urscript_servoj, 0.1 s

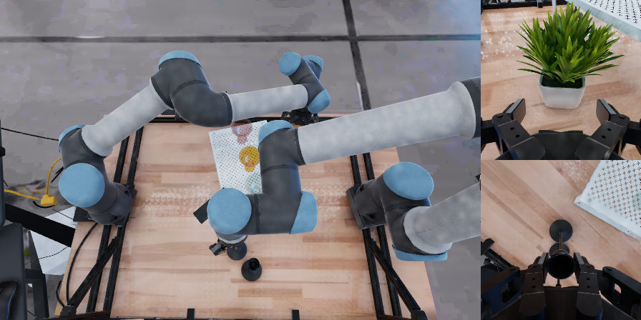R joints -189 -87 110 -113 -90 50, -154 13 261, 0 -1 -100, 68 -73 0, 31. L joints -145 -24 40 -63 -132 143, 251 -206 68, -82 19 -54, 23 97 1, 85. Camera -283 -15 1031, 42 2 -91, 1 -100 -1
servoj([-3.2981, -1.5130, 1.9261, -1.9805, -1.5691, 0.8657]) # right
rq_move(163) # right
servoj([-2.5232, -0.4239, 0.7042, -1.1069, -2.3121, 2.5027]) # left
rq_move(1) # left

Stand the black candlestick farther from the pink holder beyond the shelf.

servoj([-3.3094, -1.7097, 2.1026, -1.9621, -1.5693, 0.8396]) # right
rq_move(254) # right
rq_move(0) # left
